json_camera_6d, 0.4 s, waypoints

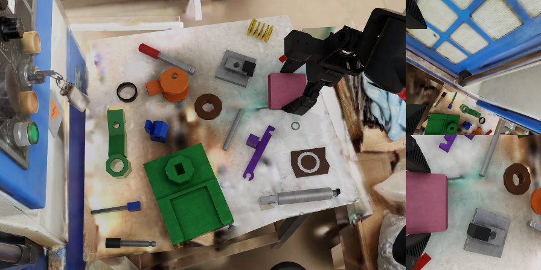R 189 -99 1154, -42 32 85, 3 -93 37, 90. L -209 256 449, -32 -10 94, 81 -55 21, 108. Camera 1039, 0 -37 -93
{"right": {"position": [0.189, -0.099, 1.154], "rotation": [-0.905, -0.183, -0.383, 0.031, -0.928, 0.371], "gripper": 0.090}, "left": {"position": [-0.209, 0.256, 0.449], "rotation": [-0.493, -0.832, -0.256, 0.810, -0.546, 0.213], "gripper": 0.108}}

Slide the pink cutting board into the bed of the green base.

{"right": {"position": [0.188, -0.109, 1.122], "rotation": [-0.906, -0.180, -0.383, 0.026, -0.927, 0.374], "gripper": 0.048}, "left": {"position": [-0.209, 0.256, 0.449], "rotation": [-0.493, -0.832, -0.256, 0.810, -0.546, 0.213], "gripper": 0.108}}
